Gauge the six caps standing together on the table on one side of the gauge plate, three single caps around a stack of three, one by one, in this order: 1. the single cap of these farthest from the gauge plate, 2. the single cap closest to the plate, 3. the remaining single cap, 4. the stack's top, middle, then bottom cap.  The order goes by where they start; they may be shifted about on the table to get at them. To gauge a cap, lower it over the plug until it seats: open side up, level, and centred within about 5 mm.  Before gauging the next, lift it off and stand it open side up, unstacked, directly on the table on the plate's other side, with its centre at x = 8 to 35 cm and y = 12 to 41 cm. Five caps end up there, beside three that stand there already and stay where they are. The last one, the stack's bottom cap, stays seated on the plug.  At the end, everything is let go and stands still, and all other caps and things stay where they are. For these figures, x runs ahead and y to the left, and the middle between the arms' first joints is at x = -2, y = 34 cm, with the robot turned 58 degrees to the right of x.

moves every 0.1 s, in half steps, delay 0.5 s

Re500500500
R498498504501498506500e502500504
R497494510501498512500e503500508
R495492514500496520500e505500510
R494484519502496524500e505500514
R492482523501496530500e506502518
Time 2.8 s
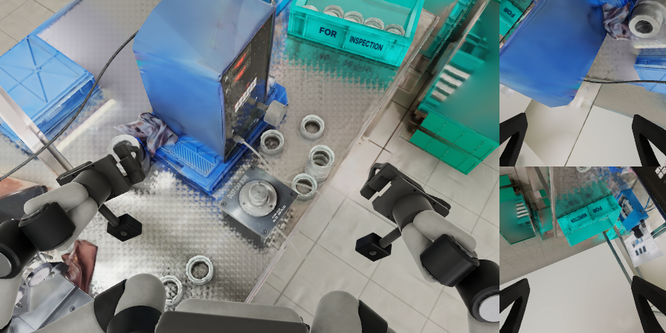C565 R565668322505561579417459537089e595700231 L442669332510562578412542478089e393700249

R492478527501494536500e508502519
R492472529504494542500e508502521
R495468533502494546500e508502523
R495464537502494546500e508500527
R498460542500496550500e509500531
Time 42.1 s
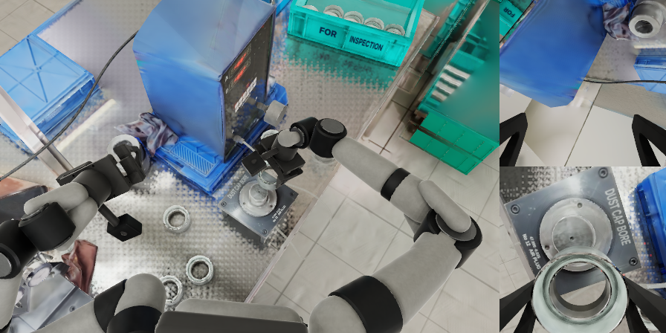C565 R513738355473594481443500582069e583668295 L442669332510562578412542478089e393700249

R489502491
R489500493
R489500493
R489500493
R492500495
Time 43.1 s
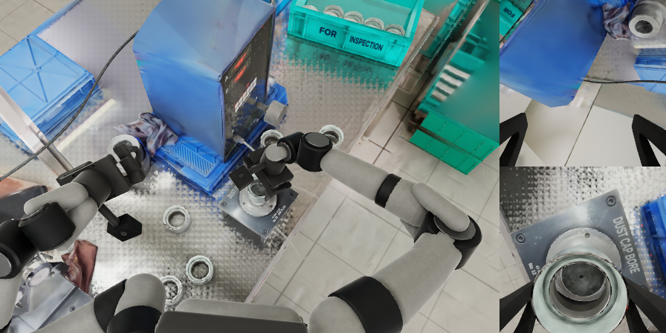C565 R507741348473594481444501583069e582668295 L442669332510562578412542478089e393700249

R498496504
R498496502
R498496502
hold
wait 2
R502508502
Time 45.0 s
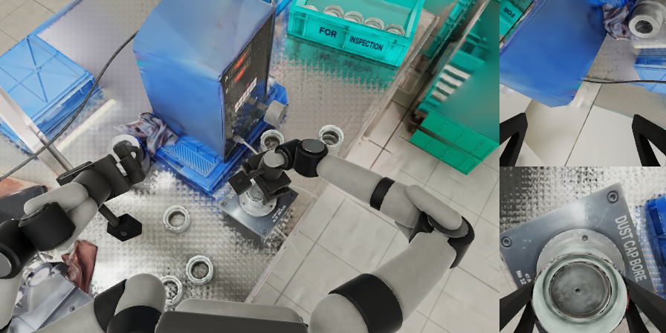C565 R506749348473595482445500583069e582671296 L442669332510562578412542478089e393700249

R502520498
R502516498
R500512496
R500508496
R500506496
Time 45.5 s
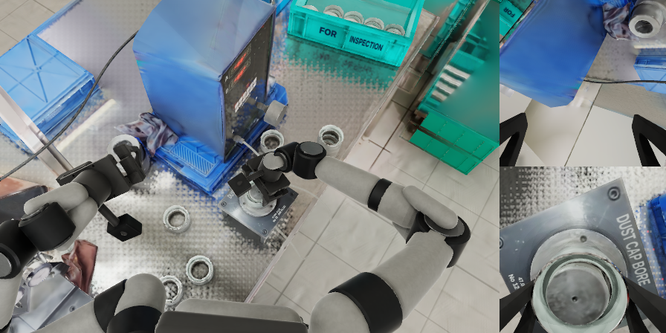C565 R506752349473595483444500583069e581673297 L442669332510562578412542478089e393700249

R502506496
R502506496
R502506498
R502504498
R502504500
R502504500
R502504500
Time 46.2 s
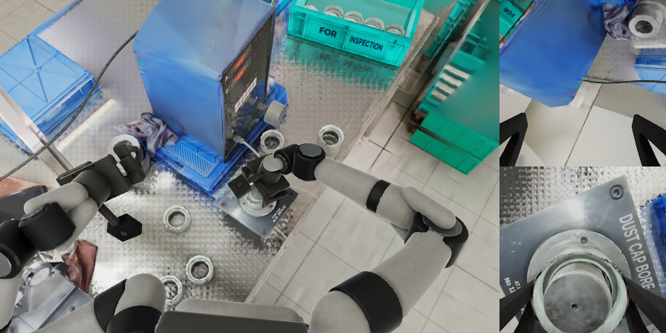C565 R506753349473595482444500583069e581674297 L442669332510562578412542478089e393700249

R502490498
R502476498
R500460498
R498444500
R501434506
R499432508
R486436497502494502490
R474440482502484502490
R457460466500478502490
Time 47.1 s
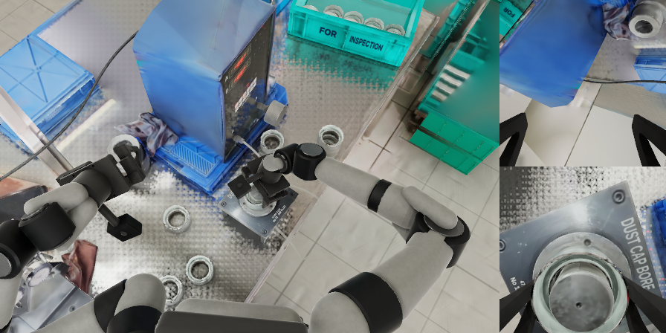C565 R506751348473595481444500583069e581673297 L442669332510562578412542478089e393700249

R448474456500476502490
R443492447500476502490
R443502441500476500490
R447516448502478500490
R450522456502482500490
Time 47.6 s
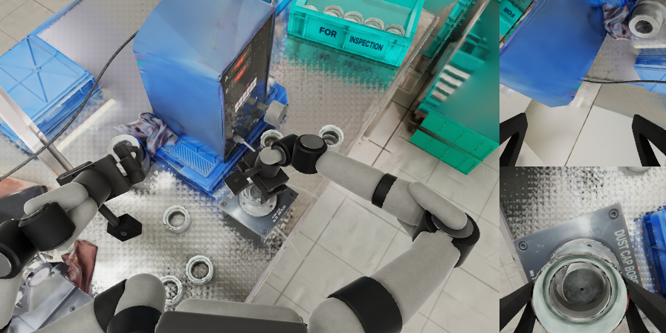C565 R503739345475595480438500578069e581668296 L442669332510562578412542478089e393700249

R455536462502486502490
R457544466500488502490
R463554469498492502490
R466556477500494502490
R475562486
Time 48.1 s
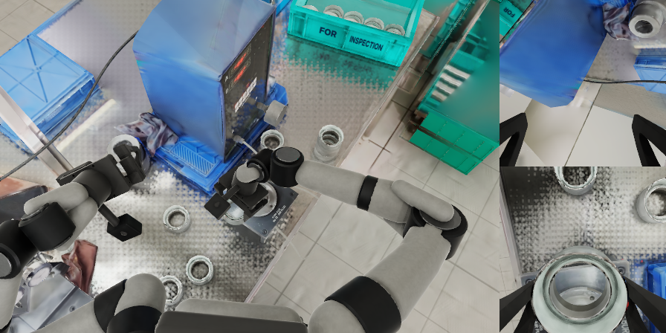C565 R492742333479595475425501566069e578669299 L442669332510562578412542478089e393700249

R477564486
R479558490
R483548493
R486536495
R490518499
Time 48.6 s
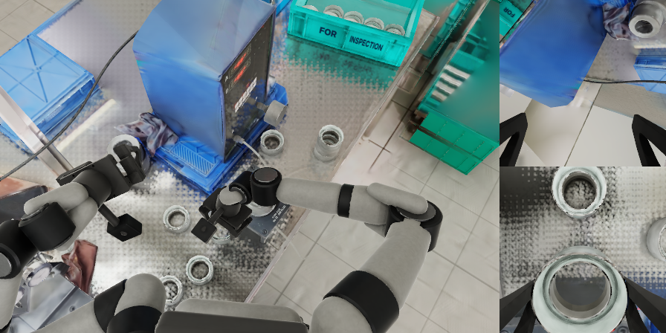C565 R483755325481595474419500559069e572676304 L442669332510562578412542478089e393700249

R490514503
R492516505
R492516501
R496514498
R494510501
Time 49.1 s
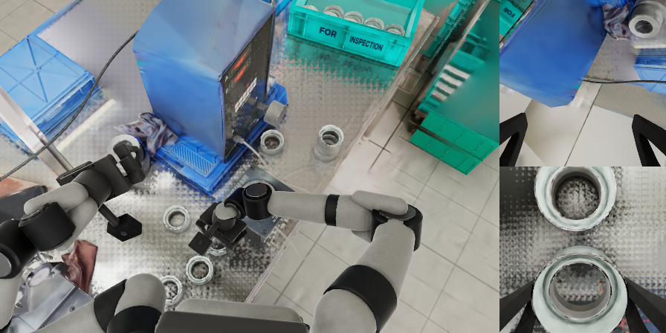C565 R480770322481594473419501559069e568685305 L442669332510562578412542478089e393700249

R492508503
R492508501
R492510499
R494504499
R494498501
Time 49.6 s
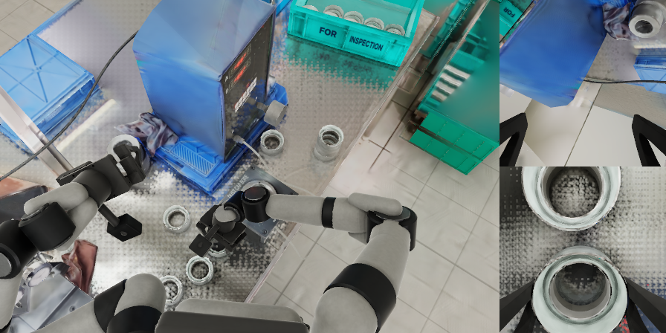C565 R480774322481595474420500560069e567688306 L442669332510562578412542478089e393700249

hold
hold
hold
hold
R498498500500498500514
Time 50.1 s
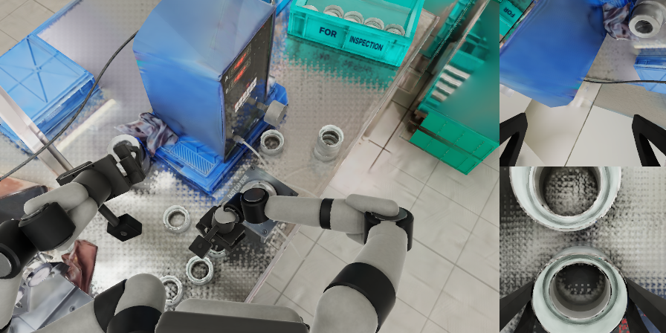C565 R480776322481595474419500559069e566689306 L442669332510562578412542478089e393700249

R498496500500498500514
R498478500500500500513
R500460500
R502442504
R513436517500506498500
R528420528496518500500
R539406533494528503500
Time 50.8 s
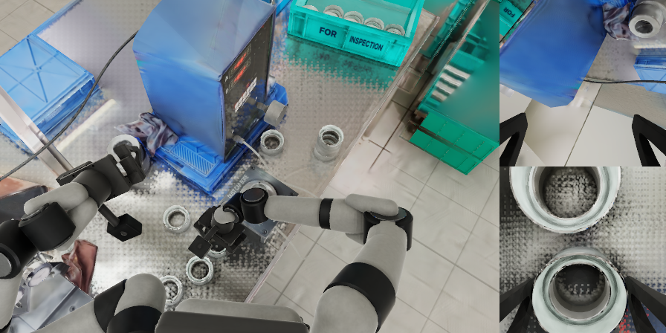C565 R479776322480594474419499559079e566689306 L442669332510562578412542478089e393700249

R554406550494536504500
R561412553493538507500
R565436551490536505500
R560452547492534505500
R556470545493532507460
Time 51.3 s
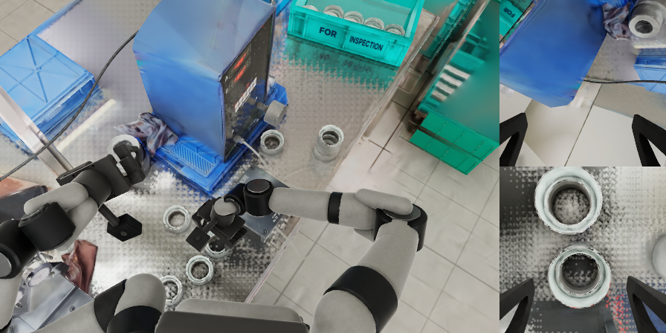C565 R480761323476593473423499563081e571682304 L442669332510562578412542478089e393700249

R556476547495532506460
R557488551495532508470
R559500551495534508491
R559506553495534508500
R557506551497532508500
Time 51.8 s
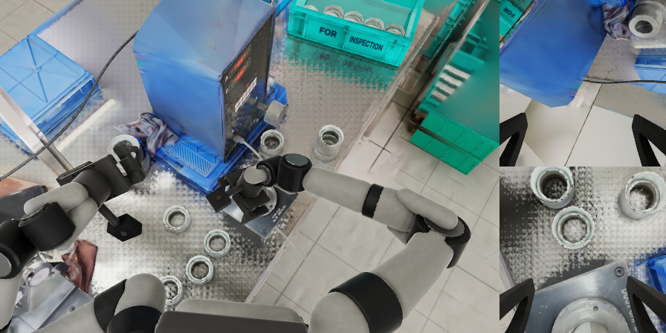C565 R493743335462589476444499583074e582673296 L442669332510562578412542478089e393700249

R555506554497530510500
R557506551497530510500
R555508554497532510500
R551508554499532510500
R545512558501534512500
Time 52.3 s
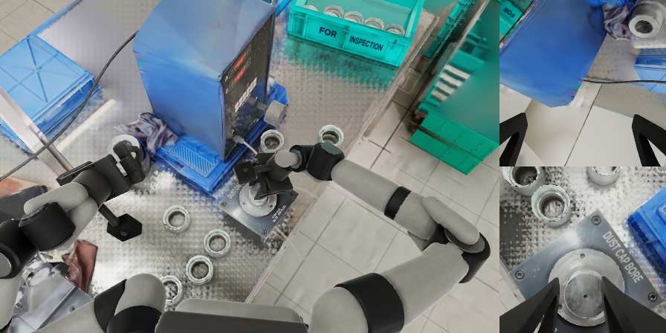C565 R505742348451585484468500595036e587673291 L442669332510562578412542478089e393700249

R539516559499536512500
R527524562499538512500
R516530565501538512500
R493534561501534514500
R485538558501534514500
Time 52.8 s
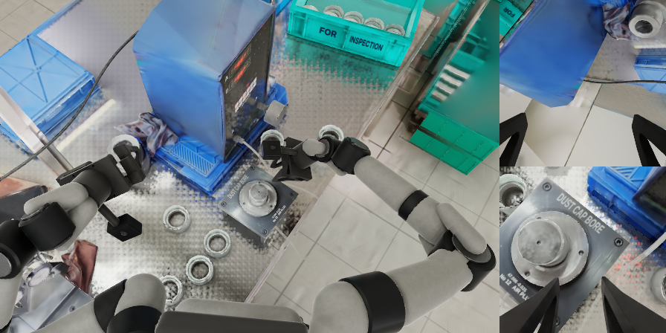C565 R517744361441580497494499600036e590676288 L442669332510562578412542478089e393700249

R477538556501532512500
R470538553501530510500
R468534547503526510500
R469528539503522510500
R476524530501518508500
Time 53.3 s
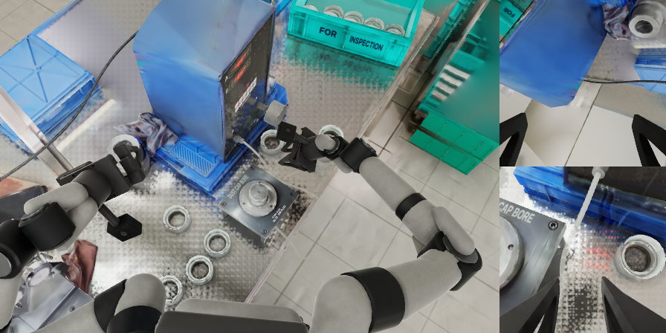C565 R522751377435574519526499597036e588685290 L442669332510562578412542478089e393700249

R487512517500512504500
R491508517500510502500
R494508519500510502500
R490508519500510504500
R493508513500508502500
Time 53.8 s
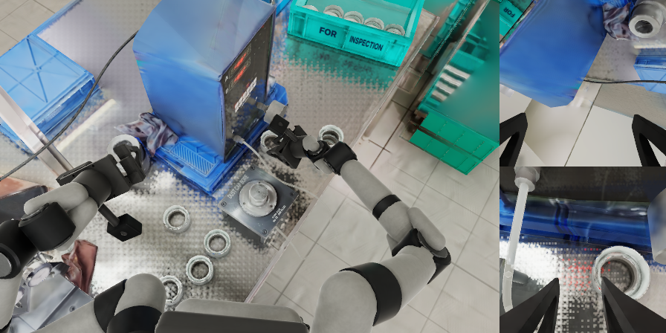C565 R516760388435568535547499588036e582696295 L442669332510562578412542478089e393700249

R495508512500508502500
R497506514500508502500
R497506514500506502500
R497506512500506502500
R499502510
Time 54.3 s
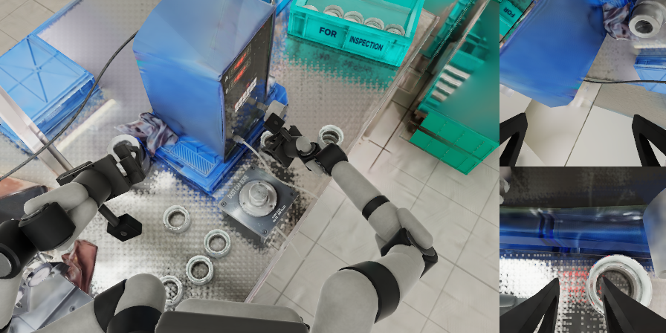C565 R513764392437566541554499584036e578701297 L442669332510562578412542478089e393700249

R501498506
R504496506
R504494506
R504494506
R504494506
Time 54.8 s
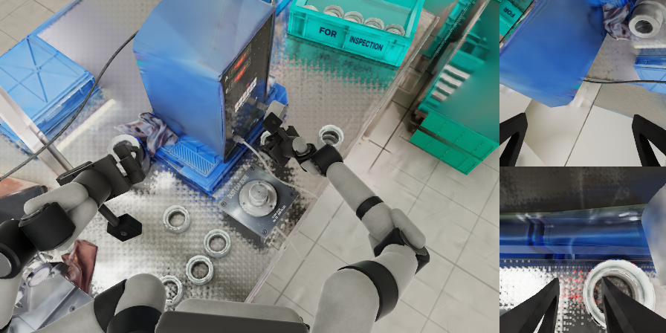C565 R511766394438565544558500582036e576703298 L442669332510562578412542478089e393700249

R504496504
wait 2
R504514502
R506528501
R504536500
R494536497
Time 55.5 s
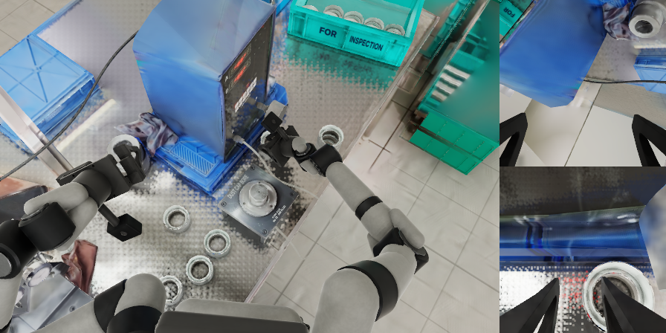C565 R511766395438564545558500581036e575704298 L442669332510562578412542478089e393700249

R492520497500498502463
R492504499500498502463
R494506495500498502477
R495508492500498500492
R495510492498498500492
R495510492498498500492
